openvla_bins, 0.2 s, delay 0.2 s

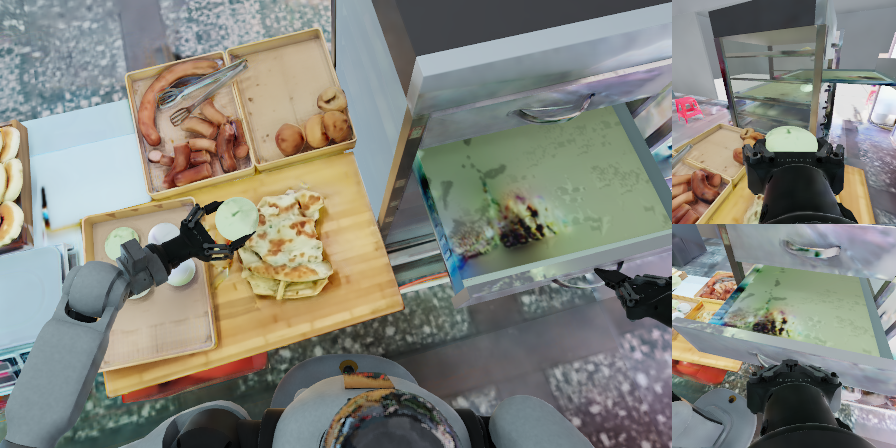R 460 83 831, -30 -33 89, 89 -44 14, 0. L -192 -15 964, 74 -45 49, 62 75 -24, 84. Camera 1241, 0 -31 -95

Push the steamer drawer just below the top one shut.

122 107 135 128 128 128 0 113 142 140 126 123 125 208
